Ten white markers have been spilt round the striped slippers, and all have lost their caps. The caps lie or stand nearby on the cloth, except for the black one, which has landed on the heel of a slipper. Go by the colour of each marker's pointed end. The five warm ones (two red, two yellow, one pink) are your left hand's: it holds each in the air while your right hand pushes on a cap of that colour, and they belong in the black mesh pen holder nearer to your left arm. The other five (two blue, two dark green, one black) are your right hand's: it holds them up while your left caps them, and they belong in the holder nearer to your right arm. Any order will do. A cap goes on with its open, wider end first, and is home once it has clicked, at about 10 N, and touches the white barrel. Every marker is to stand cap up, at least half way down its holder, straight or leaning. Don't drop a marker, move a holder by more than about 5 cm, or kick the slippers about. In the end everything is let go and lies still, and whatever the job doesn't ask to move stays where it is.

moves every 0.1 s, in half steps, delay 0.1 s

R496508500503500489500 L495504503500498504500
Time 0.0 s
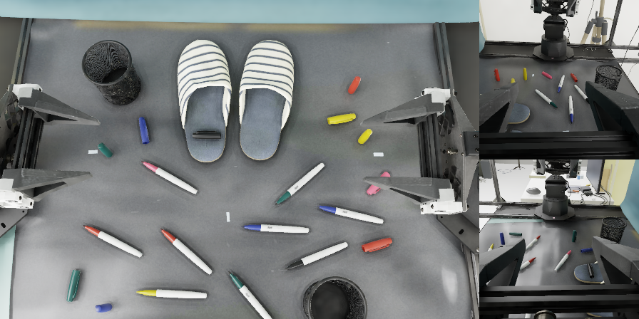C573 R540624291400501502502494600065 L456626294600505498498495400065

R492516498505498481500 L491510505501498509500
R485520497508498470489 L484516509500496516489
R479520496511498463489 L480518514502494520489
R474526494513496458484 L476520518501494522483
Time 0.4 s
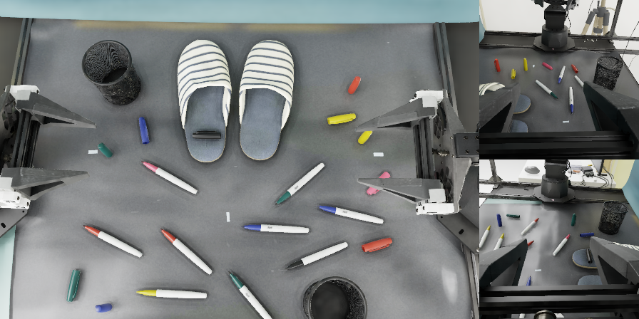C573 R538630291401516502501491600058 L454629294599513498499494400058

R473526493513496458490 L475518521501490522489
R473528493514496457487 L474514522503490521486
R474530494515496459491 L475512521502490520490
R474528494515496459492 L475512521502490520491
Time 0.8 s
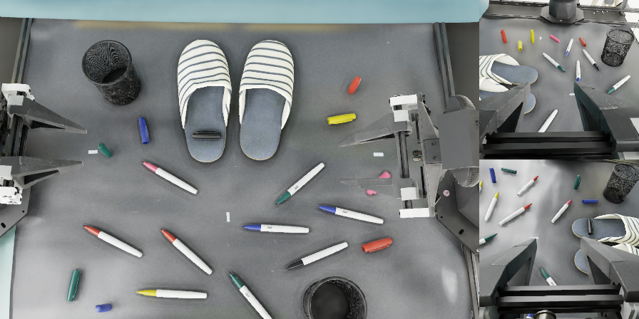C573 R534637291410543502495484599041 L449635297596528502504495400040

R472528495514496460500 L475514521502490520495
R472526495514494460500 L476514523502490520500
R474526494514494460500 L476514523500490521500
R475526496514494460500 L478516522500490521500
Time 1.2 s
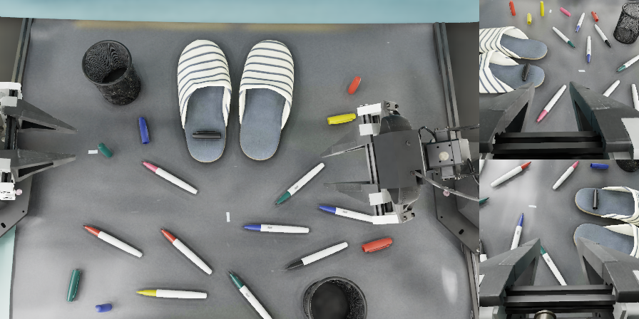C573 R530646290425566505487478597035 L444640300591541507509496401033

R475526493514494460500 L477516520500490521500
R476526495514492460500 L479516519499490519500
R476526495514492460500 L479516519498490520500
R476526495512492461500 L480518521498490520500
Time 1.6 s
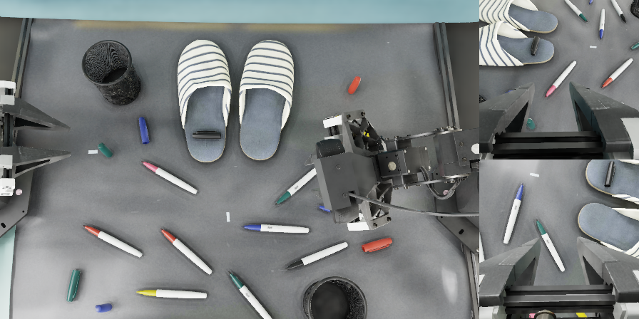C573 R527654290446584509476475594035 L440646303584554511515497401033

R477526497512492461500 L481518520498490520500
R479526496512490461500 L483522519498490520500
R481526495512490461500 L484524516499492522500
R481524495512488461500 L485526518497490523500
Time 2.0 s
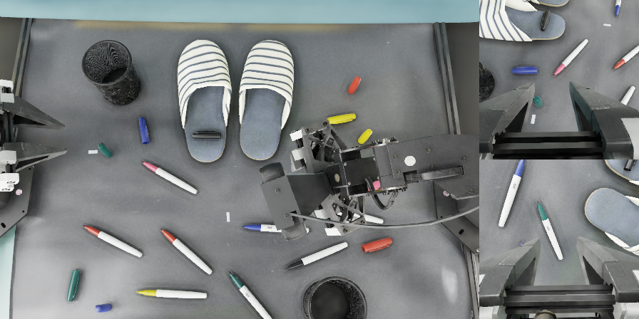C573 R524663290473595514463476590035 L435652306574566515521498402033

R481526495510488462500 L487526517497490523500
R482526497510488462500 L488528516496492521500
R485526497510488462500 L490528515496492521500
R487524498508488463500 L493530516494492522500
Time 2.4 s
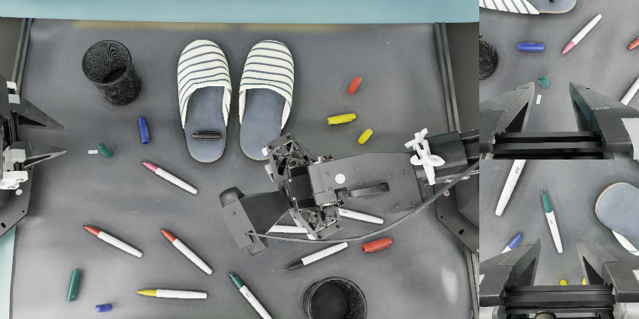C573 R522670289496598518452482586035 L433658308564575516526499403033

R490520499508488465500 L495528512495494519500
R490506499505492476500 L499520510496496514500
R493500500502492480500 L502512508497498511500
R495498499503492482500 L503512505497498511500
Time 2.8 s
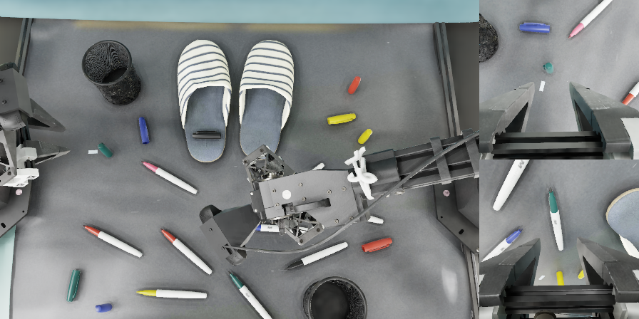C573 R521678290518596523443491582035 L431664309554583516529499404033

R495498499503492485500 L504510507499498510500
R495494499501494486500 L504508507498498508500
R495488499500494493500 L506500506
R495486499500496493500 L506500506500500504500
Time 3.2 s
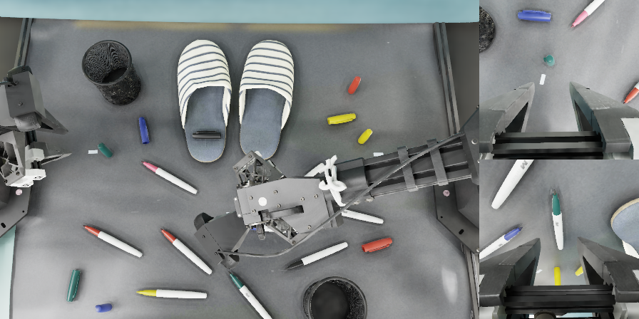C573 R521681290527593524440497580035 L430667310549586515529499404033

R496488500501494490500 L507502505499500505500
R497492499502494487500 L509504504500500507500
R497486499500496493500 L507500505
R495480499 L509494504
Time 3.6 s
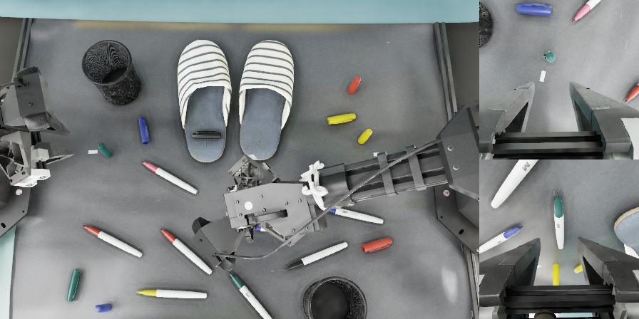C573 R521683290535590525438502579035 L430669310545588514530500405033

R495476499 L509490504
R495476499 L511490503
R495476499 L508490502
R495478499 L509490504
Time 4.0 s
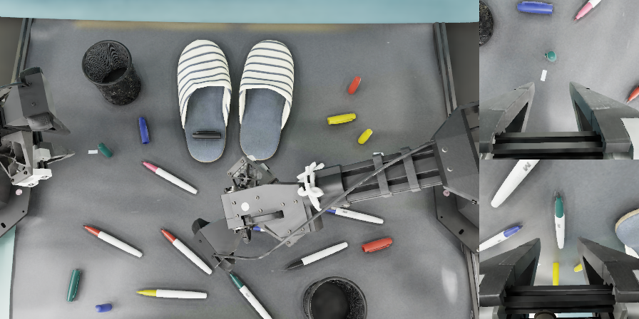C573 R521683290536590525438503578035 L430669310544589514530500405033

R495480499 L508492502
R496482498 L504494502
R497490499 L503496501
R497494499
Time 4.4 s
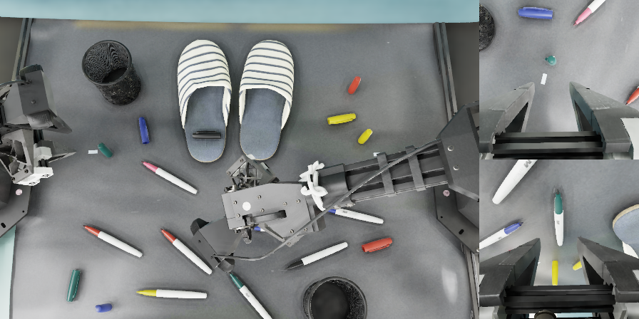C573 R521681290535590526437502578035 L432668310545588514530500405033

hold
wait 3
R506510506 L501514502
R513520511 L505524504
R527540519502500499500 L508546507
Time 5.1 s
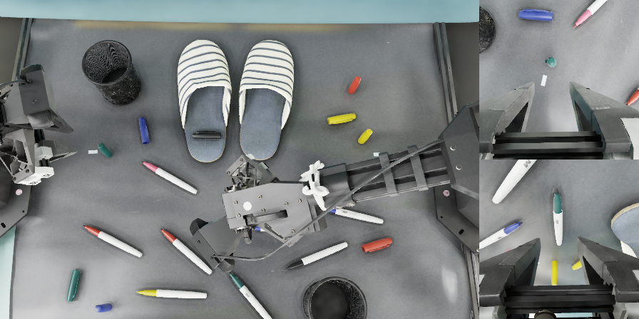C573 R521681290533591526437501578035 L433669311546587514530500404033

R535554524 L509564508499498503500
R538558529 L509570508
R532554528 L508564507
R530546524 L506554506
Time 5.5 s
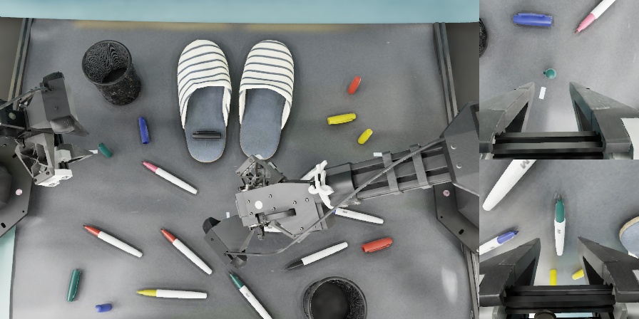C573 R525689293533591526436501577035 L437678312546588514529500404033

R523532517 L498536504
R522530515 L495530503
R521530516 L495530503
R520530514 L495530503
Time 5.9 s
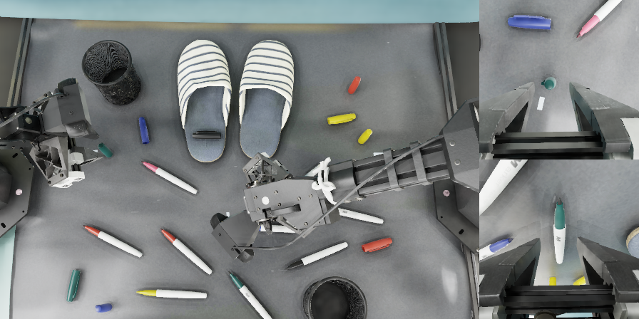C573 R527692294532591526436500576035 L439682312546588514529500404033

R520530514 L492528502
R520526511 L489520502
R519526512 L489520502
R519528512501502495500 L492520502
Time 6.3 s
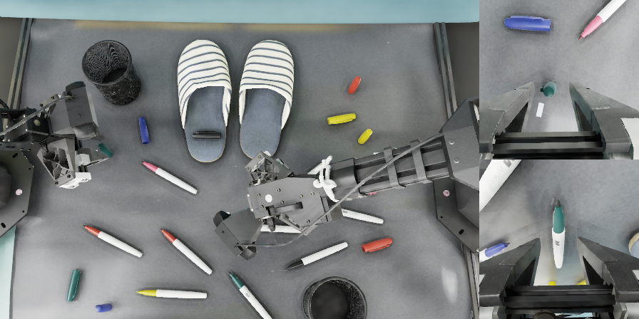C573 R528694295531591526436500576035 L440685313546588514529500404033

R519530512500502493500 L495522503
R518528511500502493500 L492518502
R518526511500502493500 L491512501
R517524509500502493500 L489508502
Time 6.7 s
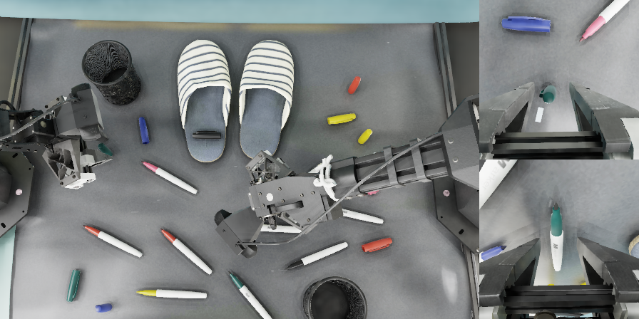C573 R528695296530592526435499576035 L441687313546588514529500404033

R518522508500502493500 L488506500
R518522508499502491500 L488506500
R518522508500504493500 L488506500
R516520507500502493500 L488506500
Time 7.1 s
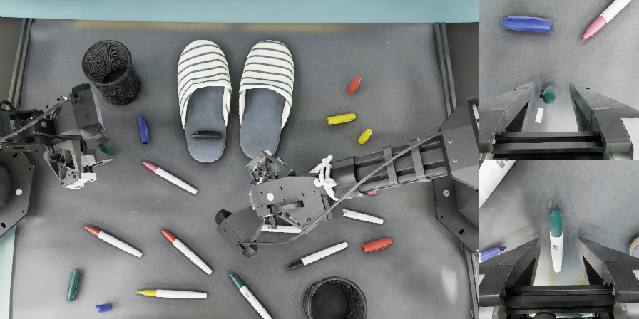C573 R528696296530592526435499576035 L441688313545588514529500404033

R516520507500502493500 L494502501
R516520507500502493500 L496500500
R515520505500502493500
R516520507500504493500
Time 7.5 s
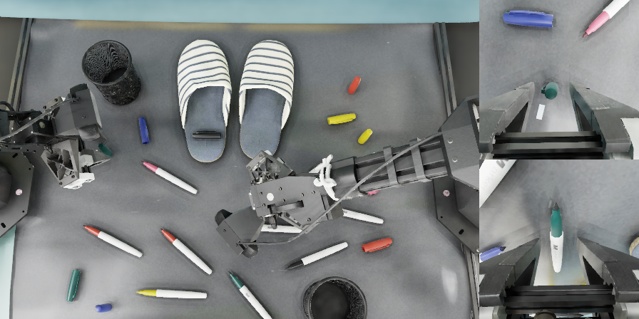C573 R528696296530592526435499576035 L440688313545588514530500405033

R517520506500502493500
R516520507500502493500
R516520507500502493500
R516520507500502493500
R516520507500502493500
R515520505500502493495 L498502501498500501467
R516520507500504493495 L500502500498500501467
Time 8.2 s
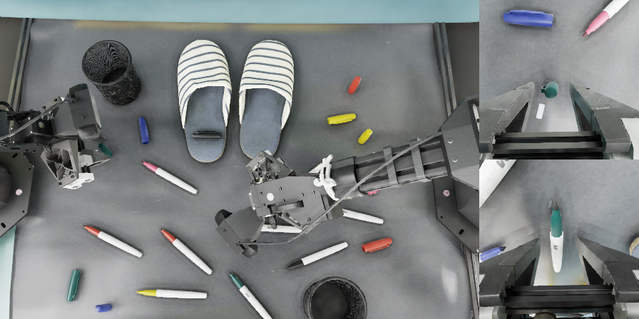C573 R528696296530592526435499576034 L439688313545588514530500405026

R516520507500502493500 L500500500500498500481
R516520507500502493500 L502500499500500500489
R511518507501502495500 L502500499500500500489
R511518507501502495500 L501500497500500500489
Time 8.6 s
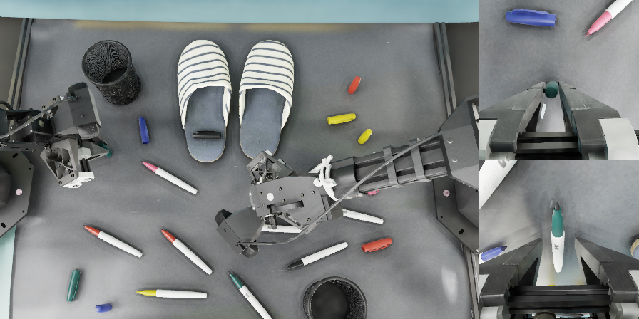C573 R528696296531592526436500576031 L439688314545588514531500405012

R510492506501500495500 L502488499
R506466503503500494500 L501476497
R498446497503498494500 L503464501
R485432490502496499500 L508460502
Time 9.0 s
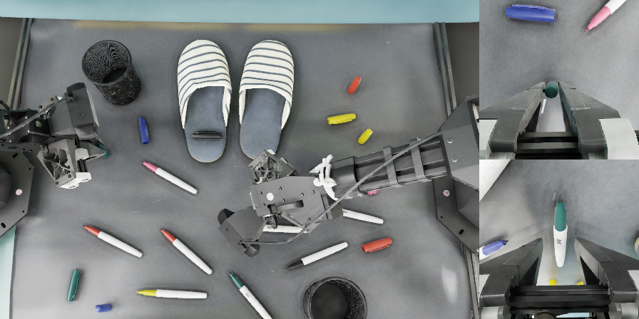C573 R530693297535589527436502577030 L438686313543589514531500405012

R478432485500494504500 L511462503
R478442482500494504500 L511466503
R481452483500494504500 L513470502
R486464487500496504500 L511476503
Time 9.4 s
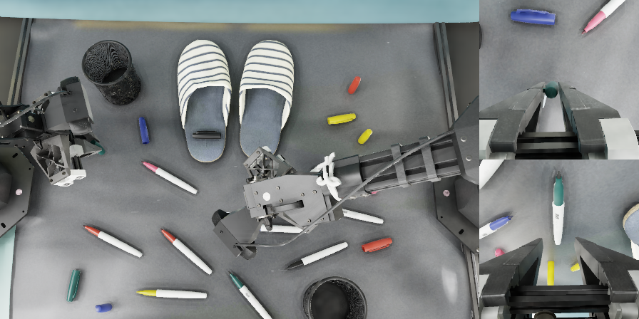C573 R528686295535589529434502575030 L438682313543589514531500405012

R482472485 L513476502
R479478484499502505500 L511476503
R478482482 L512474505
R481486483498504504500 L511476503
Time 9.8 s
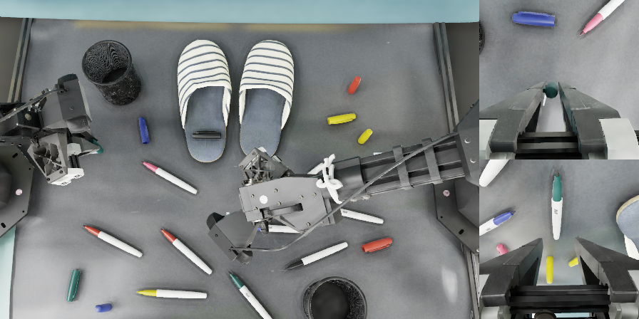C573 R526682294534590529434501575030 L438680313543589514531500405012

R483490482 L512476505
R483492482498504501500 L512474505
R486496483 L511478503
R490498487 L511484503
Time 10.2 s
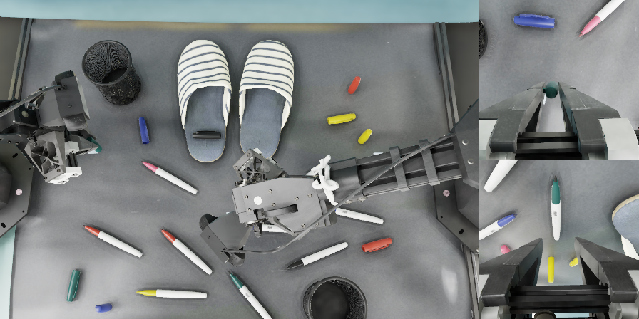C573 R523681292534590527436501577030 L438678313543589514531500405012

R493498492 L512486505
R496498493 L511488503
R496500493 L511488503
R496500493 L512488505
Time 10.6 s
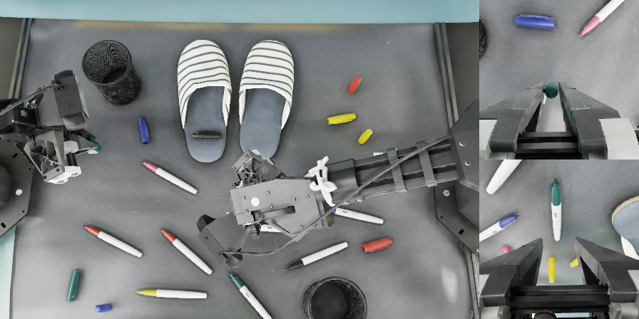C573 R523680292534590527436501577030 L438677313544589514531500405012

R497500495 L508490502
R497500495 L505494501
L503496501
hold
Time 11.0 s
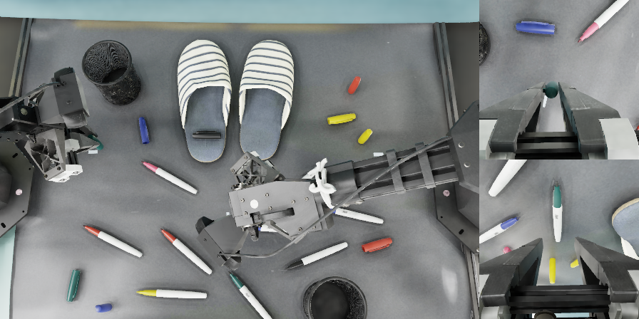C573 R522681291533590527436501577030 L439676313545588514531500405012

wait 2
R504510502
R507522505
R517540513
R526554517
R529558522
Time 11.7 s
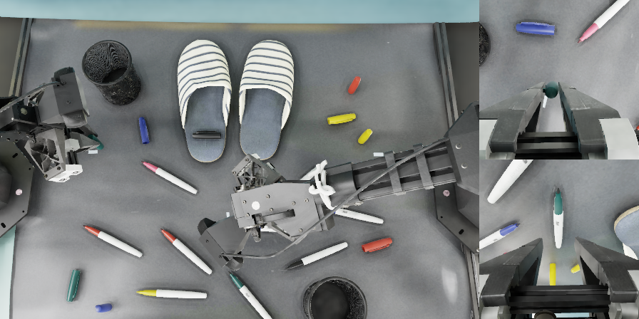C573 R523685291532591527435501576030 L439676313545588514531500405012

R526550524
R525542523501504497500
R519528517
R518524515
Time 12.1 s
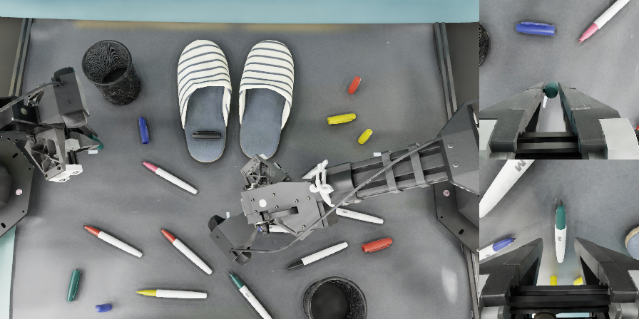C573 R526692293533591526436501577030 L439676313545588514531500405012

R518522515
R518522515
R517520513
R513516511
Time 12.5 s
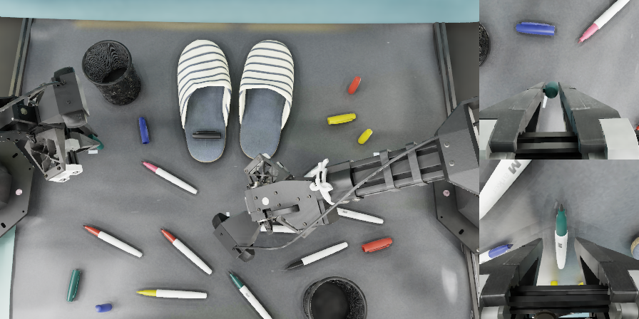C573 R528695294533591526436501577030 L439676313545588514531500405012

R514516513
R512518514
R513520515
R512518514
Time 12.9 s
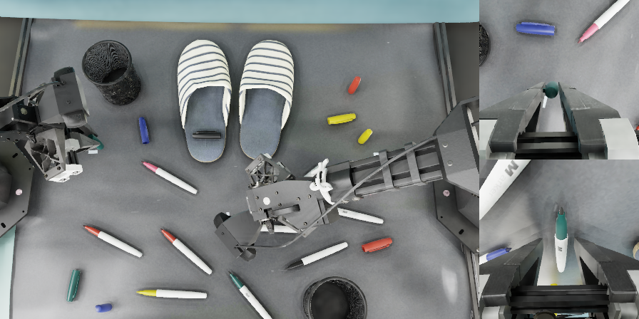C573 R528696295533591526436501577029 L439676313545588514531500405012

R512518514499502498505
R512518514499502498505
R511518515
R514518513
R514518513
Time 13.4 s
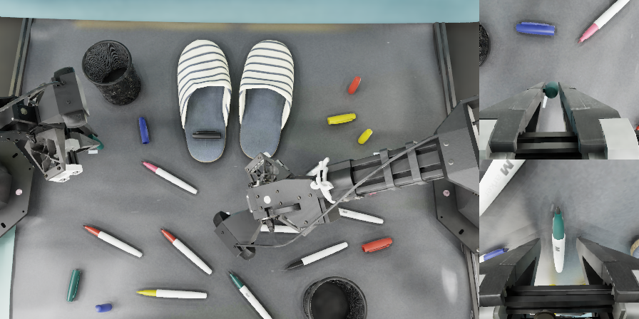C573 R527696295532591527436500577034 L439676313545588514531500405012

R516518512
R516518512
R514518513
R514518513
R514518513
R513518511
R514518513
R514518513500502496495
R514518513500502496495
R514518513
R512518514
R512518514
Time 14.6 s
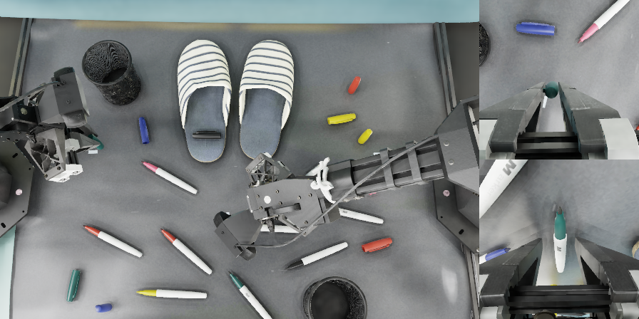C573 R528696295532591526436500577030 L439676313545588515531500405012

R512518514
R511492512
R508464509502500496500
R496428498504496495500
R476392486503490501500
R468412481502494503504
R476448482
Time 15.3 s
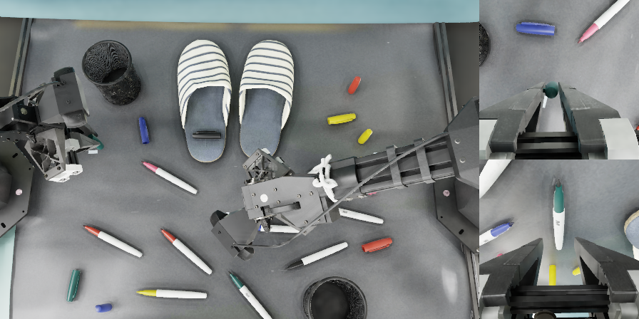C573 R527686294535589528435501576030 L439676313545588515531500405012

R483474487499502503500
R486484492
R487490489497504502500
R487494489
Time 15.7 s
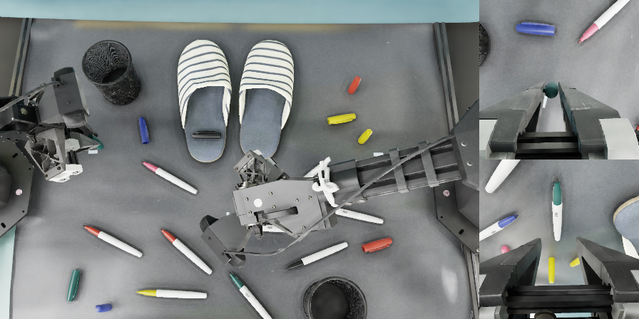C573 R523681292534590528435501576033 L439676313545588515531500405012

R491498492497504499500
R495498496
hold
hold
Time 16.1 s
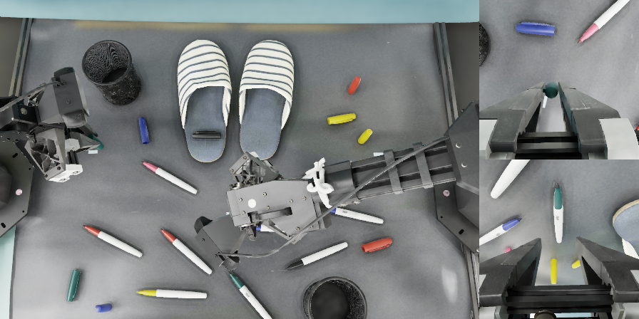C573 R522680291534590526437502577033 L439676313545588515531500405012

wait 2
R504512502
R507522508
R517542513502498499500
R529554518
